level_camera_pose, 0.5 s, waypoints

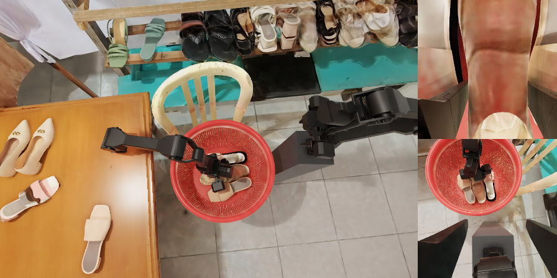R 296 718 222, -42 91 2, 4 0 100, 71. L 29 1202 142, 23 97 -7, 23 -12 -97, 58. Camera 921, -1 96 27, 100 1 0
R574680305458591502504500600071 L507801286523597493523488403058

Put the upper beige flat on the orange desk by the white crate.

R574680306460592502504500600071 L507793286523597493523488403018
